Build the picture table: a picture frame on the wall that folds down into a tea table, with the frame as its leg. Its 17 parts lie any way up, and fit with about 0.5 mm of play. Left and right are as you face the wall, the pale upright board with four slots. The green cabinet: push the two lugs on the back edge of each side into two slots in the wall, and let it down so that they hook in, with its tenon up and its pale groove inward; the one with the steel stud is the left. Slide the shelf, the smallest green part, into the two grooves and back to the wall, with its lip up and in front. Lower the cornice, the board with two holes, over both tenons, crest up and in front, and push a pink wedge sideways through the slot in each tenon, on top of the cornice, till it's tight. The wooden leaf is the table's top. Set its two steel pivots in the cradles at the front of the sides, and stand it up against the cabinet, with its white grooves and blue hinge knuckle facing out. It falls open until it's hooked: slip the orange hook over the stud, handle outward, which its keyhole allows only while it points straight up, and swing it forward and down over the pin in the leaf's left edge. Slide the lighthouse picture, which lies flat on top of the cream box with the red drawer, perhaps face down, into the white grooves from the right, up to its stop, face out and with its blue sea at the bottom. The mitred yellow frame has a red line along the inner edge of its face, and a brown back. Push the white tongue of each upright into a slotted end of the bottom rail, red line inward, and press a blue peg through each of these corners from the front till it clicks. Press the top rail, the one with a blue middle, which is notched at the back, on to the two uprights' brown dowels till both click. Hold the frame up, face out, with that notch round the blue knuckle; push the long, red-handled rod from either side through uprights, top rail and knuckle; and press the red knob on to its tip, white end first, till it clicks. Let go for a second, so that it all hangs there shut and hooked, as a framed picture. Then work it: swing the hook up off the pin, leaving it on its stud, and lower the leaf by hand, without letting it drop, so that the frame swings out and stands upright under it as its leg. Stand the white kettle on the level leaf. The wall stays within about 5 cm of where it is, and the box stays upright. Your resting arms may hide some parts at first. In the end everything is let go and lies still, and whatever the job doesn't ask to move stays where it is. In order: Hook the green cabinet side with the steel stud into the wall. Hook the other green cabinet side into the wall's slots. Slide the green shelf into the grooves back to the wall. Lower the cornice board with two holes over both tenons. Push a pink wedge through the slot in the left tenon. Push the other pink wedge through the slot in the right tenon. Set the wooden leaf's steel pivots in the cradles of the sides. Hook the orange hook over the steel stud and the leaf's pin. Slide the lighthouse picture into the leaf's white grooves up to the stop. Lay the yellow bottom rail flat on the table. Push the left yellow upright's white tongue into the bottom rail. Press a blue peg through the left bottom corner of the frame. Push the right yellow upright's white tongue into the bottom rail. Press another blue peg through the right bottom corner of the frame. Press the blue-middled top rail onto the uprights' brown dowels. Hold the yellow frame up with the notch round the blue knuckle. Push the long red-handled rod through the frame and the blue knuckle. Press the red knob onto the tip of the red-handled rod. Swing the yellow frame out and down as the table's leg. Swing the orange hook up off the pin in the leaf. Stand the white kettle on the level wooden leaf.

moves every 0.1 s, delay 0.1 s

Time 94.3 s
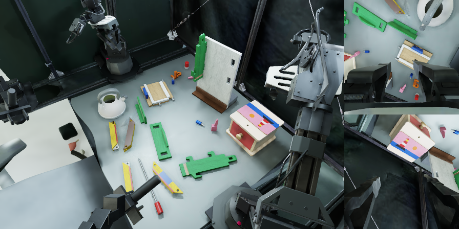C549 R575607358518587545405504531061 L443619437524595479565468431034

R500509510497499503500 L463488499490513509500
R500508510497499502500 L468490498491512508500
R500509510497499502500 L468488500491512508500
R500508510497499502500 L468489501492512508500
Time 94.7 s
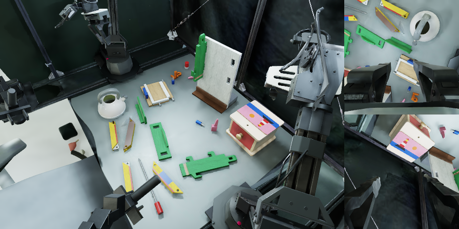C549 R575607358518587545405504531061 L434615440512594467563467430034

R500509510497499503500 L468488502492512507500
R500509510497499503500 L477494498495510504500
R500508510497499503500 L481496497496508503500
R500508510497499502500 L482496497496508503500
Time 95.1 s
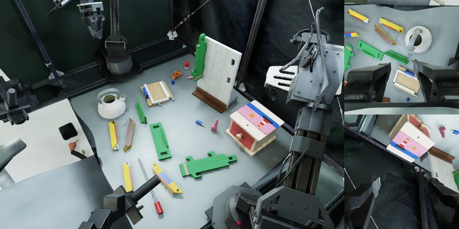C549 R575607358518587545405504531061 L427611442503591459561466428034

R501508510497499502500 L481496498496508504500
R501508510498499502500 L482496497497508503500
R500508511498499502500 L484498497497507502500
R500508510497499502500 L485498496497507502500
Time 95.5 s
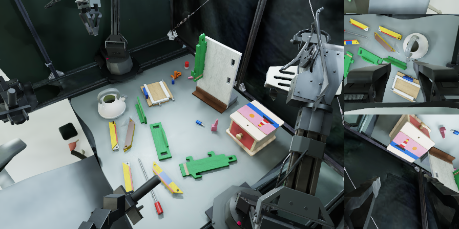C549 R575607358518587546405504531061 L424609444497589455559465427034

R500509510497499502500 L485498495498507502500
R500508510498499503500 L486498496498506502500
R500509510497499503500 L487498495498506501500
R500509510497499503500 L489499494499506501500
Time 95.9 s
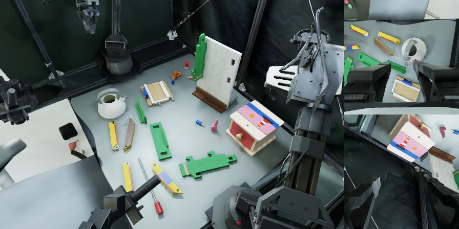C549 R575607358518587546405503531061 L421607445493588452558465427034

R500509510497499502500 L491501493500505500500
R500509510497499502500 L493502492500504500500
R501509510497499502500 L494502492500504499500
R500509510497499503500 L493502492500504499500
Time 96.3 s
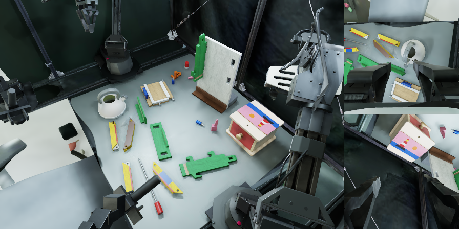C549 R575607358518587545405504531061 L421607445492587452558465427034

R500509510497499503500 L494502492500504499500
R500509510497499503500 L494502492500504499500
R500509510497499502500 L494502492500504499500
R500509510497499502500 L494502492500504499500
R501509510497499502500 L493502492500504499500
